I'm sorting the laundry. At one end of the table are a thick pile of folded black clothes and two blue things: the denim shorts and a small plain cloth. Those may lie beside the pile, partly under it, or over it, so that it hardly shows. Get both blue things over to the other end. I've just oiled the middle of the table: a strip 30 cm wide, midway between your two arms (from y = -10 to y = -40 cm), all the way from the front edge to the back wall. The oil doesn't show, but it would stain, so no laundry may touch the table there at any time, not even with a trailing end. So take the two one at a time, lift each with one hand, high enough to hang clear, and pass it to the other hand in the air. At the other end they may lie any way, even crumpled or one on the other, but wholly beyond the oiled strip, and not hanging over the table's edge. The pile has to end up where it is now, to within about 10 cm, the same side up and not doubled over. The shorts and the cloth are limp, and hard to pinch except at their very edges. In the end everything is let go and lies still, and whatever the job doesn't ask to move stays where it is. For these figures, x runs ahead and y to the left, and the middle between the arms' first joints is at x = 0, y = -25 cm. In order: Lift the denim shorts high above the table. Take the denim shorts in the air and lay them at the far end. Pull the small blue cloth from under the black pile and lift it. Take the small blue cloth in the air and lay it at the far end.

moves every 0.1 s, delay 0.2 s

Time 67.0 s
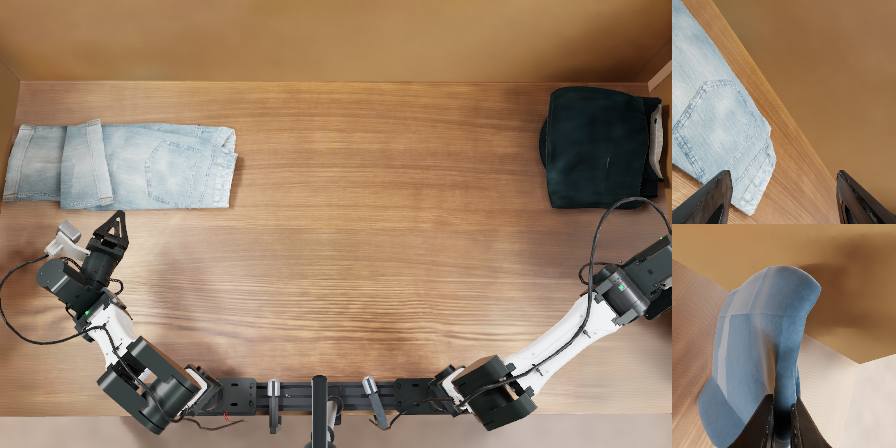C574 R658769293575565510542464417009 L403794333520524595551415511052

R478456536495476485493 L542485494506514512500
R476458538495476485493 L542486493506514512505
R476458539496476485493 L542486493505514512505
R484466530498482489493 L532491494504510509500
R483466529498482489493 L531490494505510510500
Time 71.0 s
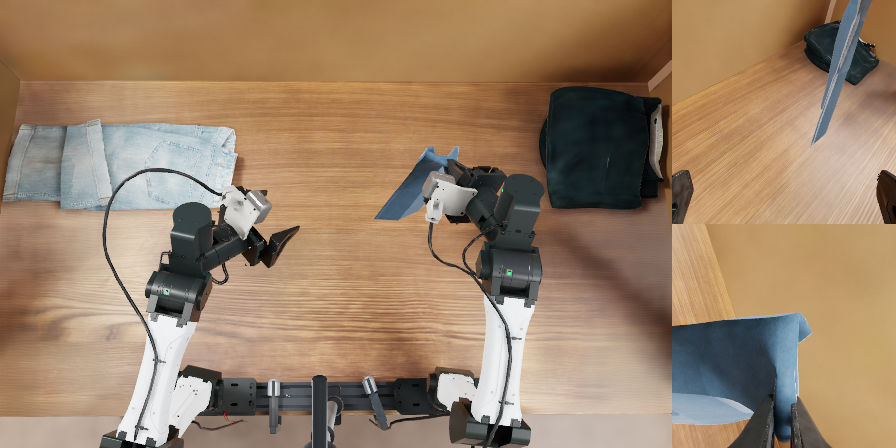C574 R554741341457543580527422556009 L489751322573539556564489424090

R457491501502478504493 L513491497505505505500
R464491500502482504493 L510493497504504504500
R468491500502483504493 L509494496504504503500
R470491500502485504493 L508494496504503503500
R471491501502485504493 L508493496504503502500
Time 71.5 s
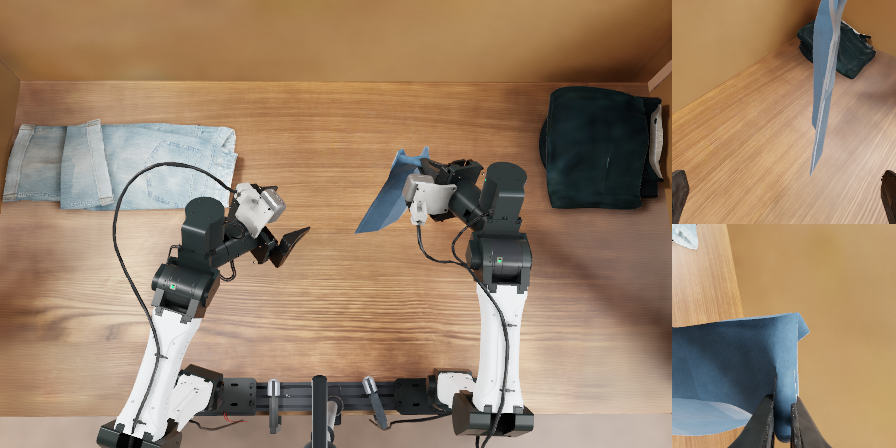C574 R545741341446543572519422560009 L492749322574541554561494421093

R473493501502486504493 L507493496503503502500
R474493501502487504493 L507494496503503502500
R478492501501488504493 L506495496503503502500
R478492501501488504493 L507495496503503502500
R477492501502488504493 L507495496503503502500
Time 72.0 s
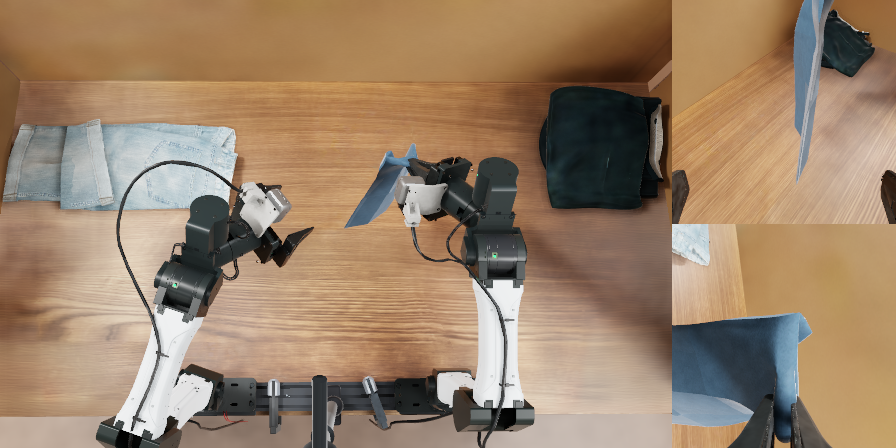C574 R541741341441542568514422561009 L493749322574542553560496420093

R476492500502488504493 L507494496503503502500
R478492500501489504493 L505495496503503501500
R482492501501490504493 L504495496503502501500
R484493501501491504493 L504496496502502501500
R484493501501492504493 L504496496502502501500
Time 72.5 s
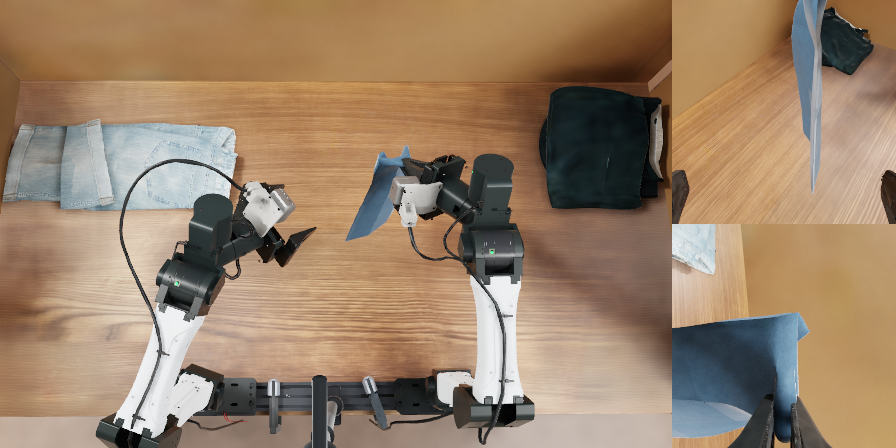C574 R539741341438542566512422561009 L494748322574542553560497420093

R484493501501492504493 L504496496502502500500
R487494500501493504493 L503497496
R491495500501495503493 L502497497
R495495499501497502493 L501498498
R497497499 L500498498
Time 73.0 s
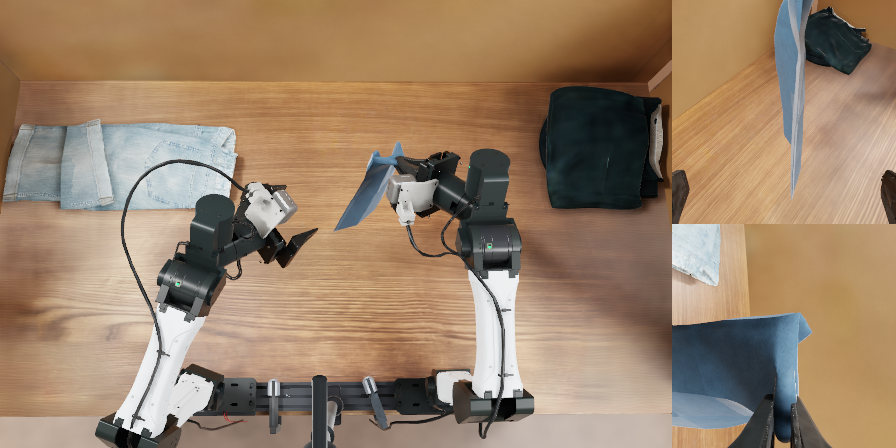C574 R535740341433541563510422562009 L495748321574542552558498419093

L500498499
L500498499
L499498499
L499499499
hold
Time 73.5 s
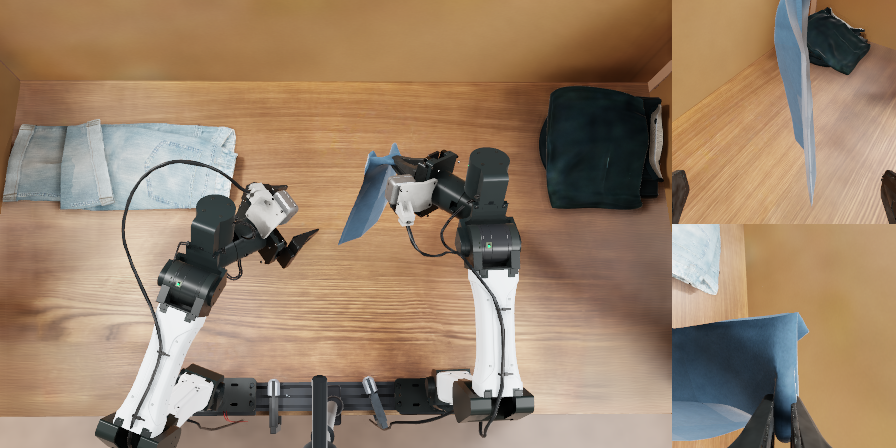C574 R534739341432539562510421561009 L495748321574542552558498419093

hold
hold
hold
hold
hold
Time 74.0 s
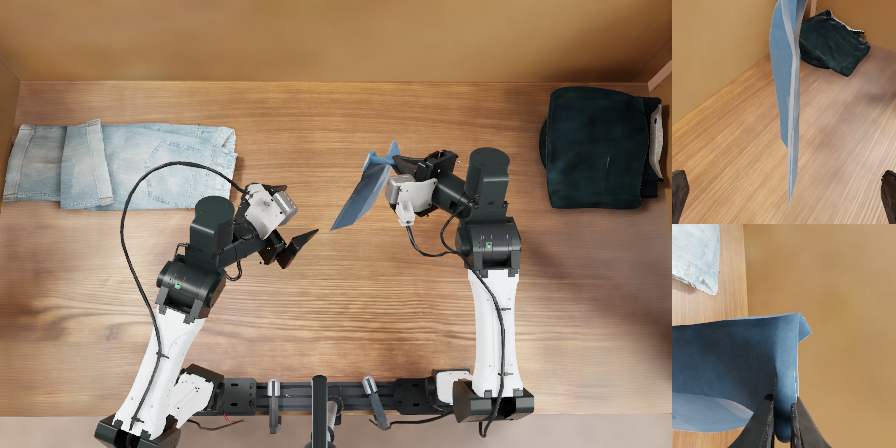C574 R534739341432539562510422561009 L495747321574541553558499419093

hold
hold
hold
hold
hold
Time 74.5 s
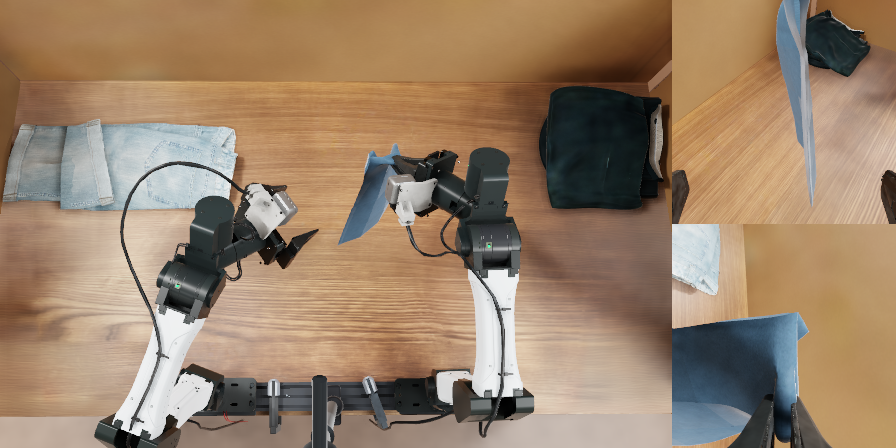C574 R534739341432539562510422561009 L495747321574541553558499419093

hold
hold
hold
hold
hold
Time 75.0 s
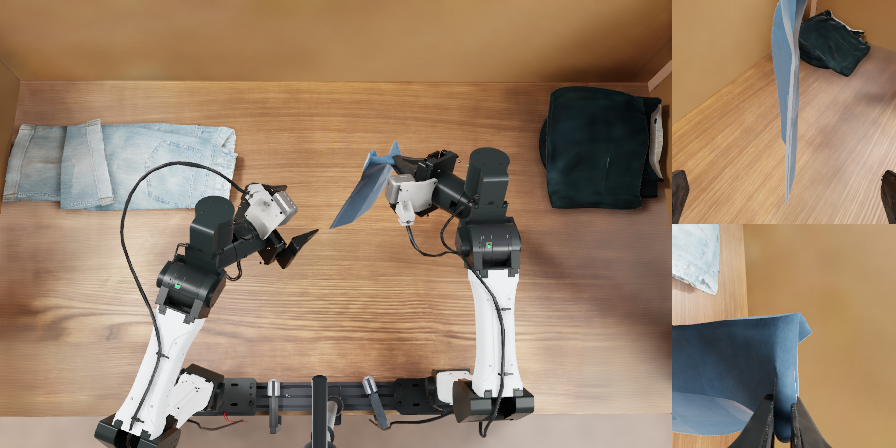C574 R535739341432539562510422561009 L495747321574541553558499419093

hold
hold
hold
hold
hold
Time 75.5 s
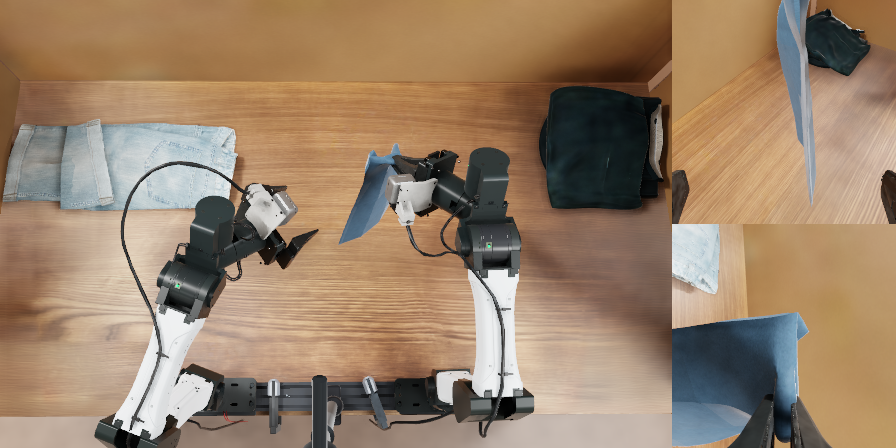C574 R535739341432539562510422561009 L495747321574541552558499419093

hold
hold
hold
hold
hold
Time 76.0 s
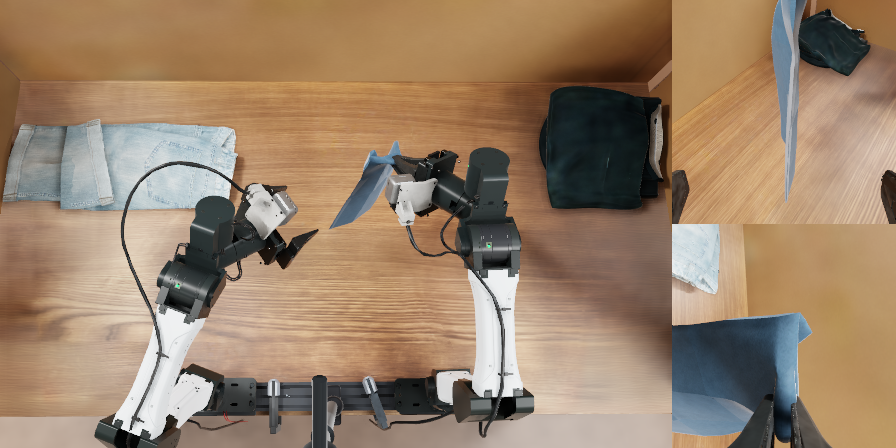C574 R535739341432540562510422561009 L495747321574541552558499419093

hold
hold
hold
hold
hold
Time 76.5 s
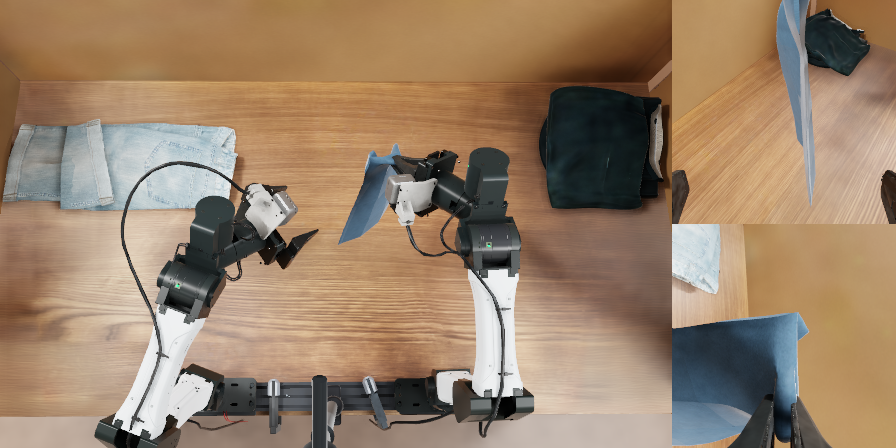C574 R535739341432540562510422561009 L495747321574541552558499419093

hold
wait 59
L508505504501500499500
L515511509503500497500
L524520513503500495500
L527527516501499495500
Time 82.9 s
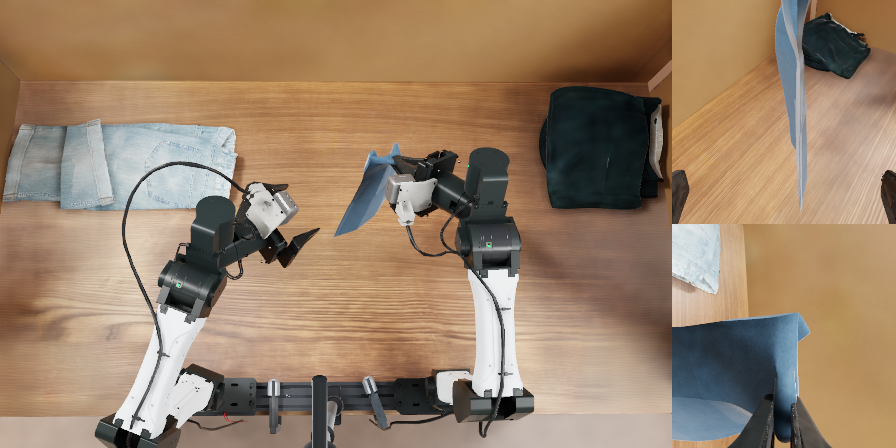C574 R535739341432540562510422561009 L499748323577536553556502417093

L524527516499498496500
L525530519498497496500
L527529521499496495500
L524528518498496495500
L524529520497496497500
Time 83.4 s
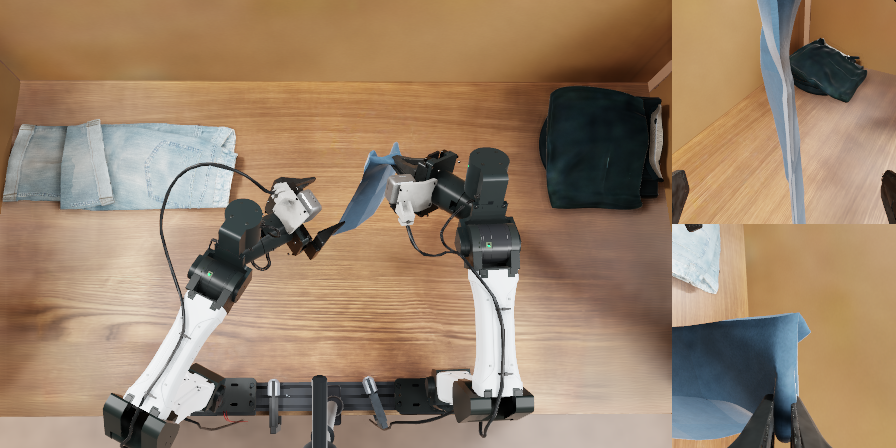C574 R535739341432540562510422561009 L511755328581524554555502416093

L524524521497496498500
L520519518497496499500
L517516517497496500500
L515508516498496500500
L515505516498497500500
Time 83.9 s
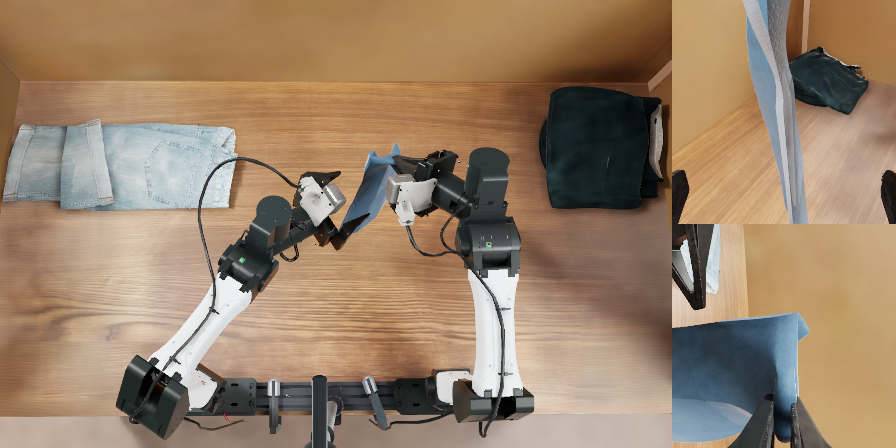C574 R535739341432540562510422561009 L520763334581523554555500417093

L513498516
L510490513502497498500
L509489511503497498500
L509490511502498498500
L509492512501498499500
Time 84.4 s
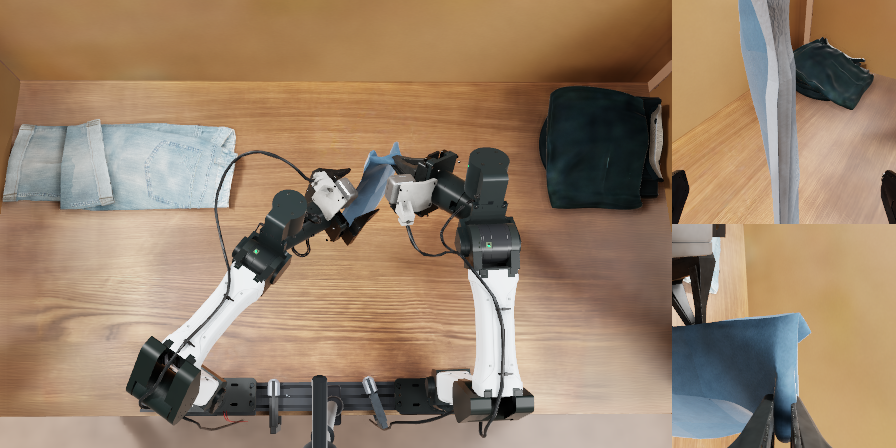C574 R535739341432540562510422561009 L524767337581525554556498417093

L509492512
L509492511502498499500
L508491508502498499460
L505492507501497499460
L504490506502497498460
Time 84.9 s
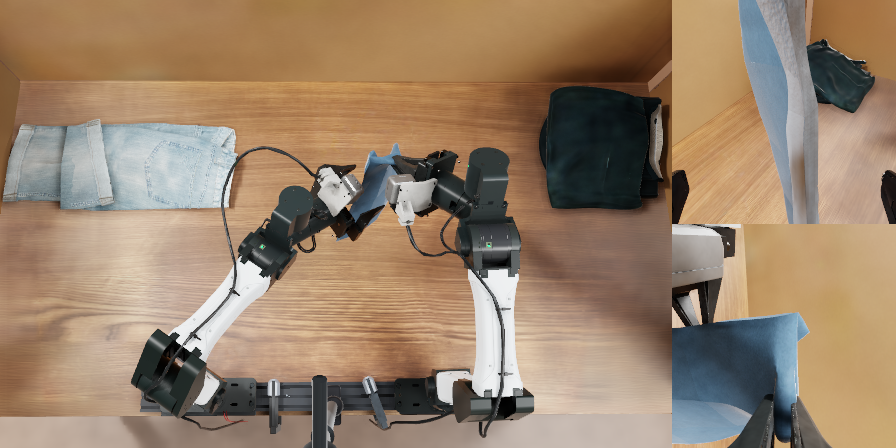C574 R535739341432540562510422561009 L527768338581526553556498417063

L504489506502497498460
L504490506501498499460
L503492505501498499478
L503493504501498499492
L502494502501499499492
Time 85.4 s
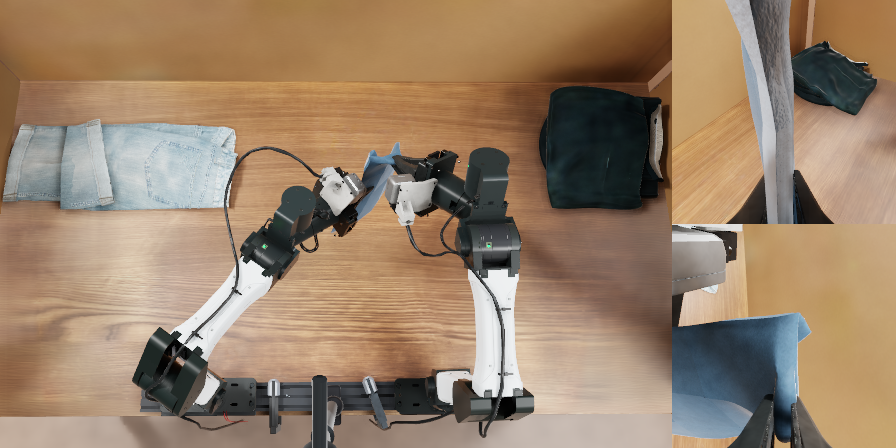C574 R535739341433539562510421561009 L527767339580525555557499418009

L502494502501500499492
L501494501
L501495500
L500497500
L500497500
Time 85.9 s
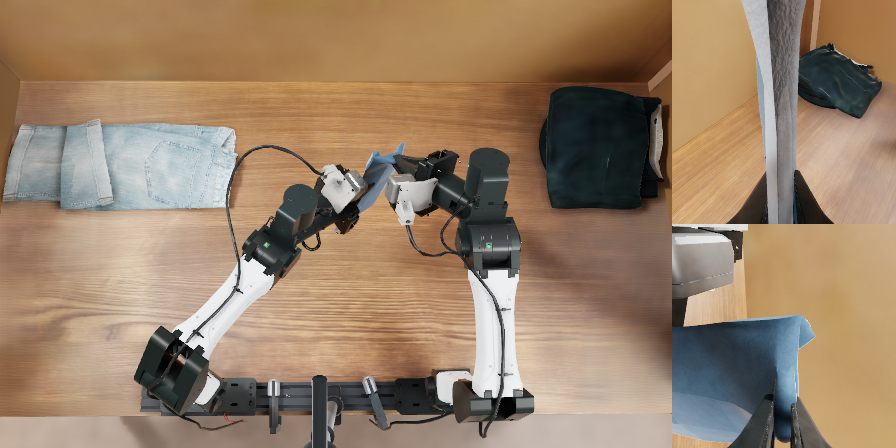C574 R535739341433540563511421561009 L528766340579525556558499419009

L500498499
hold
hold
hold
hold
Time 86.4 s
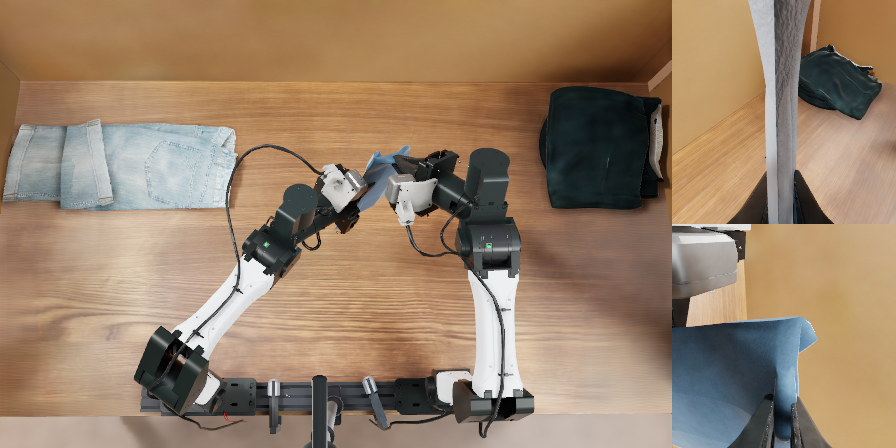C574 R535739341433539563510421561009 L528766340579524556558499419009

hold
hold
R499500500500500500528
R499500500500500500528
R500501501500500500518
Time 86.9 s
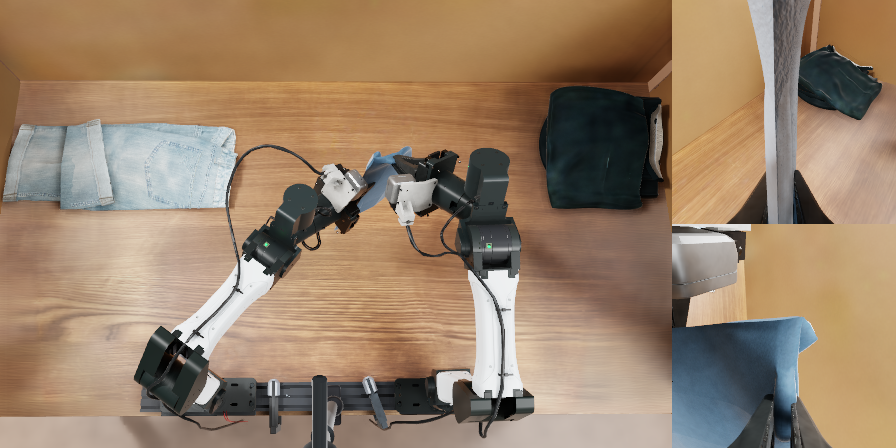C574 R535739341432539562510421561016 L528766340579524556558499419009

R503502503
R504502504
R504502504500503499500
R504502504
R504502504
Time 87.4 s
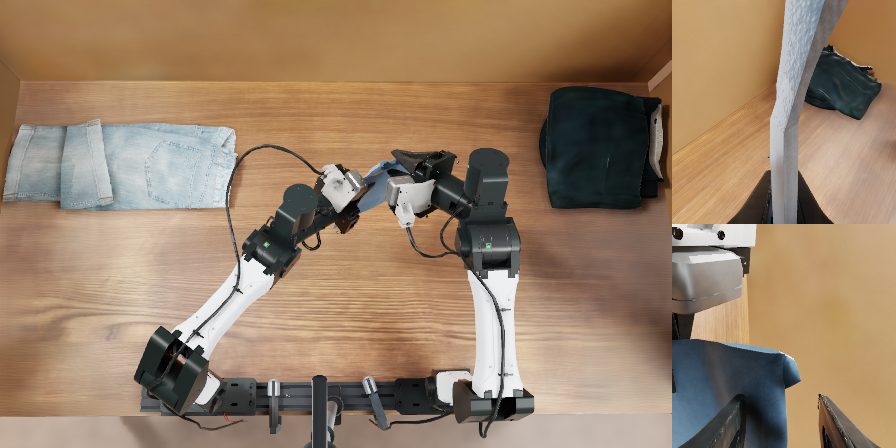C574 R534738340430538561510421561035 L528766340579524556558499418009

R504502503
R503502502
R502502502
R501502501
hold
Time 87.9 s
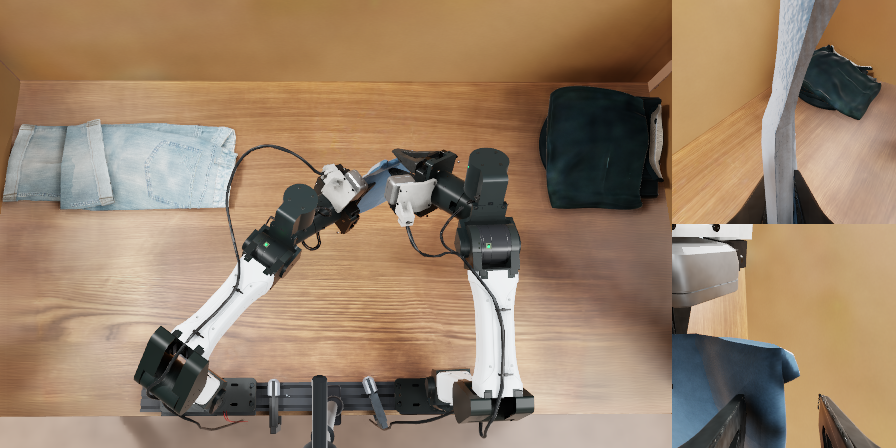C574 R534739341432539562511421561035 L528766340579524556558499418009

hold
hold
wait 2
R504497496 L494500500500498500492
R508495492 L489499499499496500492
R516489484 L475499499498493499492
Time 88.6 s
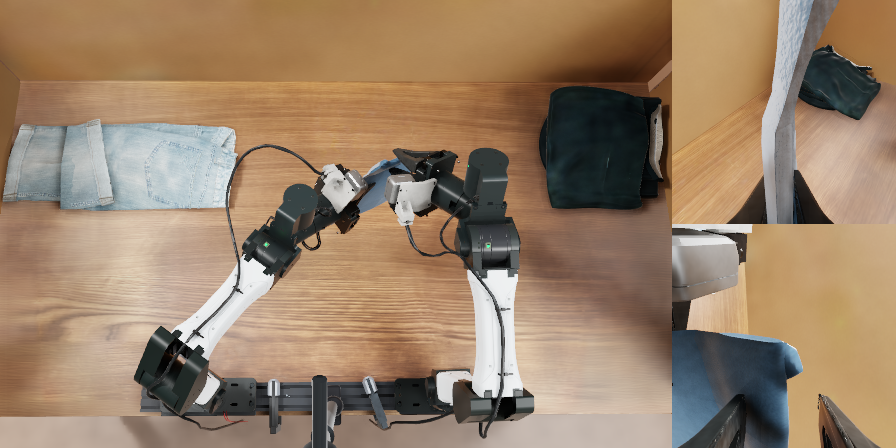C574 R534739341432539562511421561035 L528766340580524556558499418009

R523484477 L462498498498489498492
R523478476503497500500 L451495499498485498492
R519472477506495500500 L446494501497483498492
R514473478507494500500 L447496502497483498492
R509477483507494500500 L447499504496482498492
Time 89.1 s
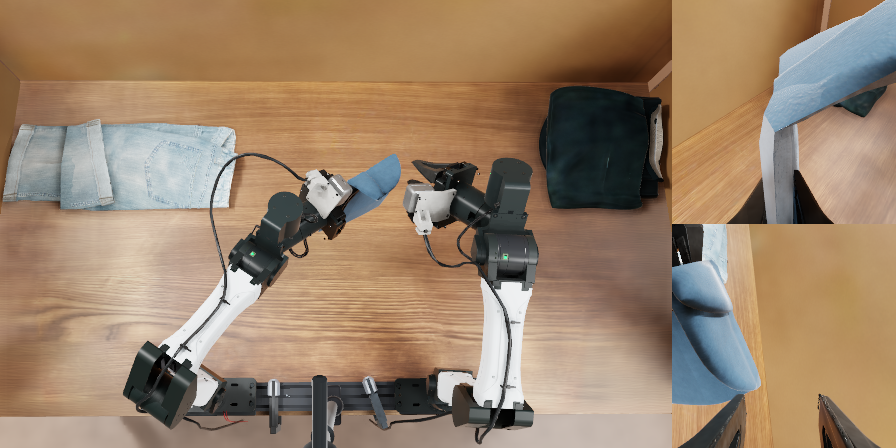C574 R545737333435543563513425565035 L515764338574524563566496425009

R505481486506494500500 L448500502496483498492
R503483488505495501500 L447501502496483498492
R501486491504496501500 L460501502497486498492
R500489494504496501500 L460501501497486498492
R498489495504496501500 L457504500496486498492
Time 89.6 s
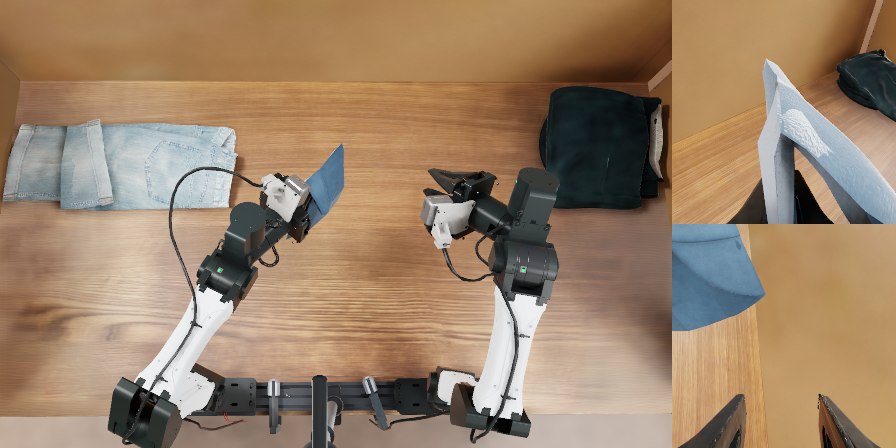C574 R548734330434541563512423563035 L498762338562525574578492438009

R498490496503497501500 L449505500495483498492
R498490496503497501500 L461502501497487498492
R498490496503497501500 L461503499497486497492
R498493497502497500500 L457507497496485496492
R498497499 L452510496495484495492
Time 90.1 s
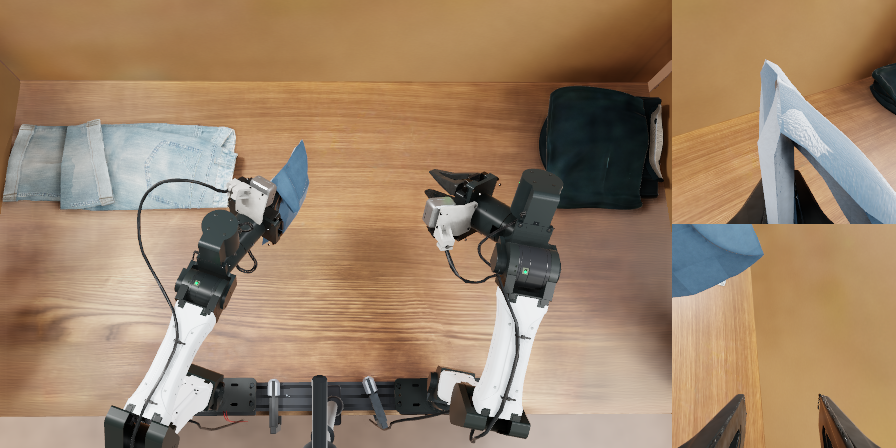C574 R548732329433540563511422561035 L485761338553526581585488449009

L451509495495483494492
R500503503 L451510493495482493492
R501504503 L455512492495483493492
R501503502 L455514491495482491492
L454516491494482490492
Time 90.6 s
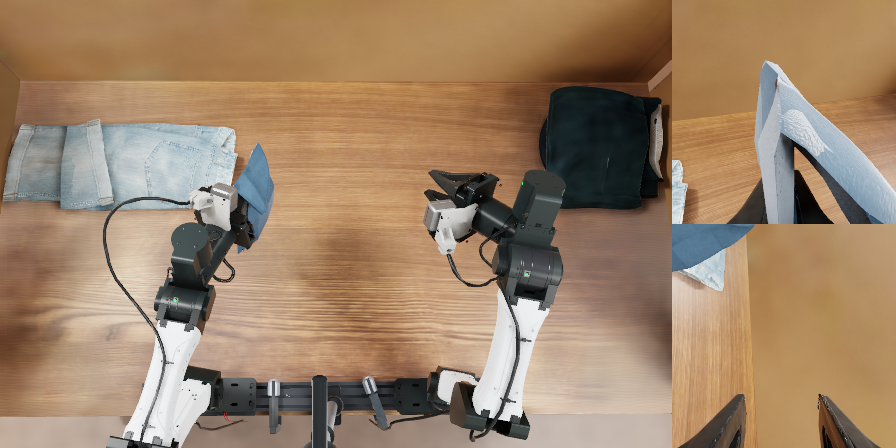C574 R548730328431539562510421561035 L467763335538527589592480467009

L457516491494483491492
L457516490494483490492
L457516489495483490492
L460516489495484490492
L461516489495485489492
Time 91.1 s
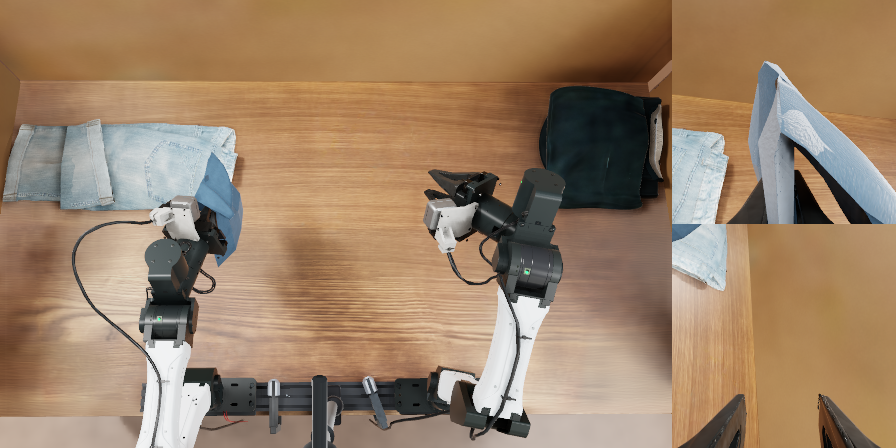C574 R548731329431539561510422561035 L450767331520528594594468489009

L460517488495485489492
L462516489495485489492
L463518488496486489492
L462520488496486488492
L464521488496487488492
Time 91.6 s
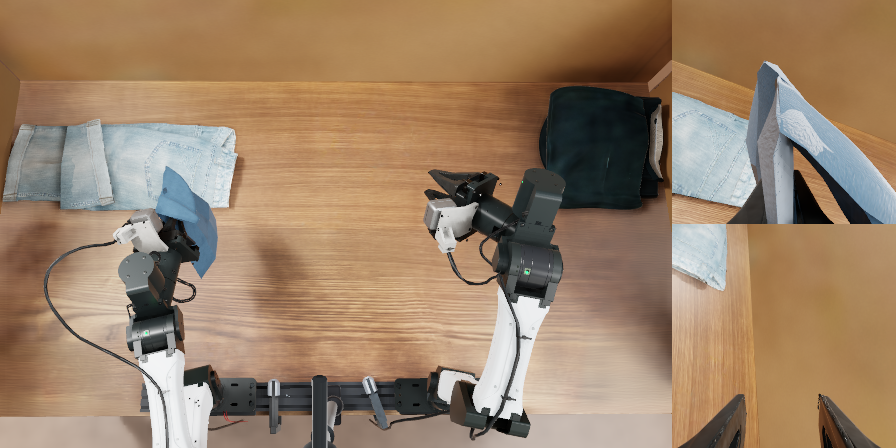C574 R548731329431539561510422561035 L432771327502531595589456512009

L465522488497488487492
L465525487498488486492
L466526488498489486492
L467528488499490485492
L467531489500490485492
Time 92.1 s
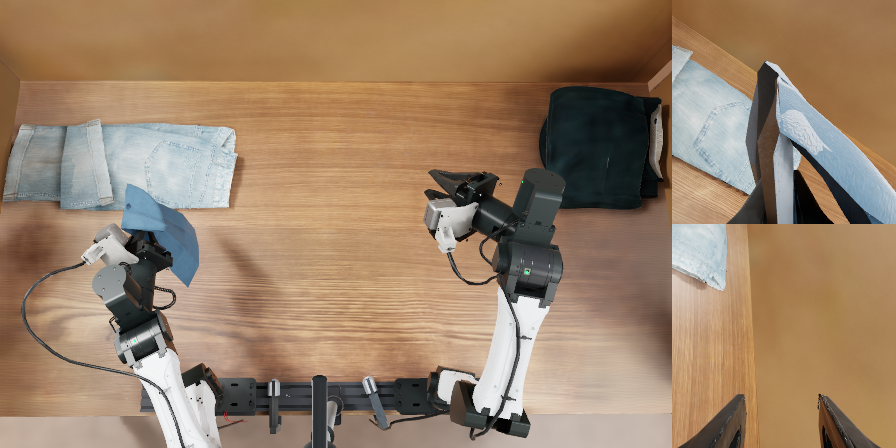C574 R548731329431539561510422561035 L416777322489533594578445529009

L467536489499490483492
L480529492498494486492
L480528492499494486492
L476528491501494486492
L469535488500491484492
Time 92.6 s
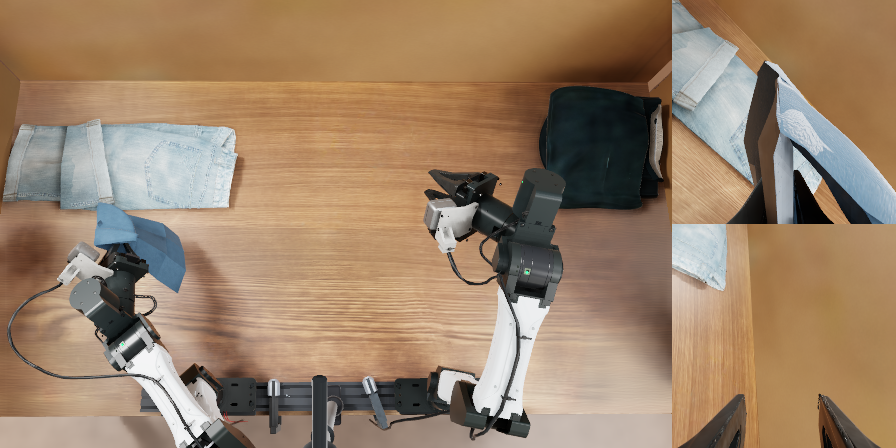C574 R548731329431539561510422561035 L405784319483534593567435536009

L480532490499494485492
L481531491500494485492
L477530490502493485492
L471537487501491483492
L482532489499494485492
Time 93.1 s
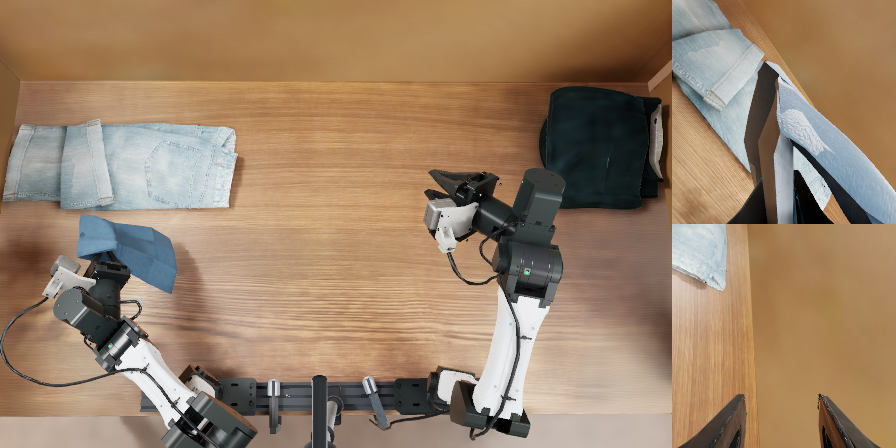C574 R548731329431539561510422561035 L393792316477534591554427541009

L485533490500494485492
L482534491502494485492
L477542488502492482492
L479549487501491479492
L482548488502492479492
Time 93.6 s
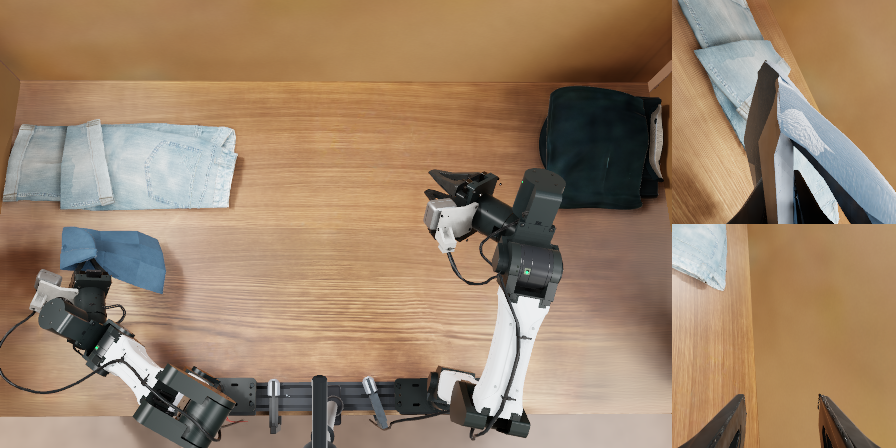C574 R548731329431539561510422561035 L381804313472536589537418544009

L485547489503492480492
L487549489503493480492
L490549490503493480492
L492546490502494481492
L497535491501495484492
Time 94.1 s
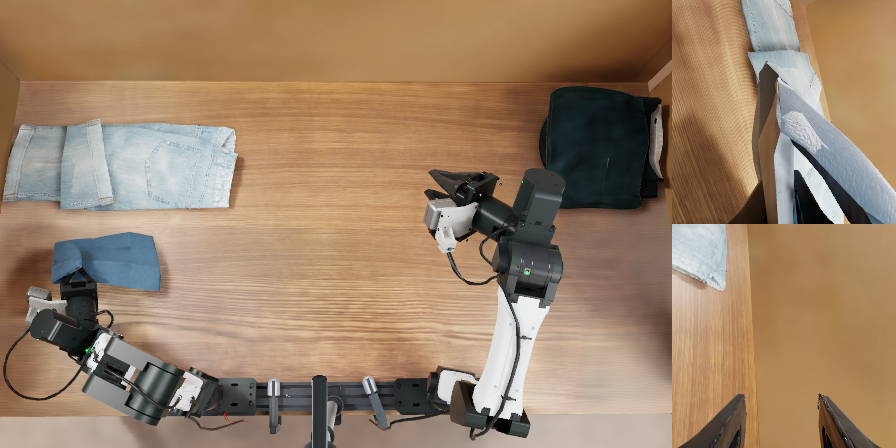C574 R548731329431539561510422561035 L372819311470537588517411543009

L498529492501496487492
L496524494501496490492
L496525493501496490492
L495522493501496491492
L495518494501497492492
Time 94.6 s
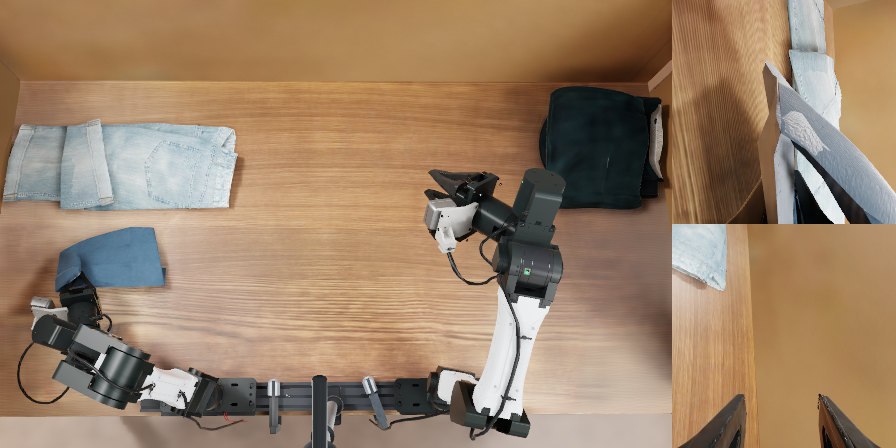C574 R548731329431539561510422561035 L370828309471539587506410542009

L495515495500498494492
L495513496500498495492
L494512495501497495492
L493514495501497495492
L494514495500497495492
